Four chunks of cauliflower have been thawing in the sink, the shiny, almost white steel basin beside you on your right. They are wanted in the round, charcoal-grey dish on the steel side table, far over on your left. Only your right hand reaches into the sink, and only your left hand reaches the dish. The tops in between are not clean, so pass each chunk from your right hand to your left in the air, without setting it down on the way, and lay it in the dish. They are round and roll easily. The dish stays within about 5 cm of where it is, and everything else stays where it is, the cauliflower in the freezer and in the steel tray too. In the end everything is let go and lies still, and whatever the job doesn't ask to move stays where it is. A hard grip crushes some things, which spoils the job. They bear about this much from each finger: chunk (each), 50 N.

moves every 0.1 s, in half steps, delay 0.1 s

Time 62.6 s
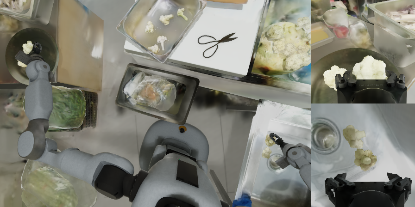C584 R643810202512599512429500570101e639660145 L296756333440557556568500573078e365682209

L497502497
hold
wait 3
R496512493500496500494 L489512510
R489526487500492500494 L479526519
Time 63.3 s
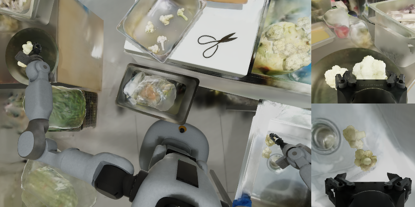C584 R643810202512599512428500570101e639660145 L295757333440557556568500573078e366683210

R486534483500490500500 L471532520
R490536489499492498500 L468532517
R496538493e503506562 L473536513
R497538499498496501500e503506573 L478544509
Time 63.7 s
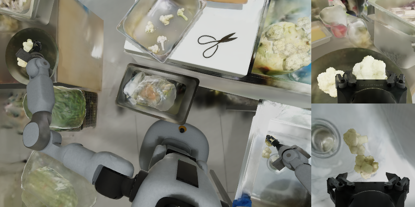C584 R641817199512598514425500567096e639662151 L291763338440556556568500573078e369686217

R504536501 L485546505
R507530502 L489540499
R505524503 L491530499
R504520507e495506550 L496524499
